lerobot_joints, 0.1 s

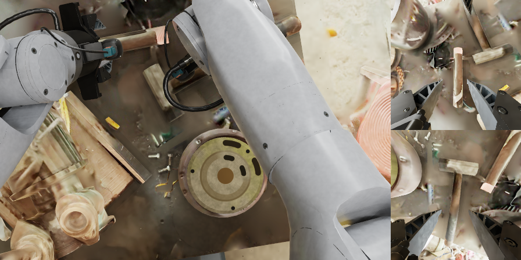R joints 13 -87 -69 -50 60 -8 56, 538 -135 103, 1 0 -100, 90 44 1, 53. L joints 3 -72 21 -55 -40 23 -43, 589 41 112, 28 -29 -92, -96 -4 -28, 49. Camera 431 -73 866, -1 -2 -100, -16 -99 2
{"right_j1.pos": 12.9, "right_j2.pos": -86.8, "right_j3.pos": -69.3, "right_j4.pos": -49.7, "right_j5.pos": 59.5, "right_j6.pos": -8.1, "right_j7.pos": 56.0, "right_grip.pos": 64, "left_j1.pos": 2.6, "left_j2.pos": -72.3, "left_j3.pos": 21.5, "left_j4.pos": -55.0, "left_j5.pos": -40.5, "left_j6.pos": 23.2, "left_j7.pos": -42.6, "left_grip.pos": 59}

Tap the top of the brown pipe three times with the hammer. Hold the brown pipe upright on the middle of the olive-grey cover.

{"right_j1.pos": 12.9, "right_j2.pos": -86.8, "right_j3.pos": -69.4, "right_j4.pos": -50.0, "right_j5.pos": 59.5, "right_j6.pos": -8.1, "right_j7.pos": 56.3, "right_grip.pos": 65, "left_j1.pos": 2.6, "left_j2.pos": -72.3, "left_j3.pos": 21.5, "left_j4.pos": -55.0, "left_j5.pos": -40.5, "left_j6.pos": 23.2, "left_j7.pos": -42.6, "left_grip.pos": 60}
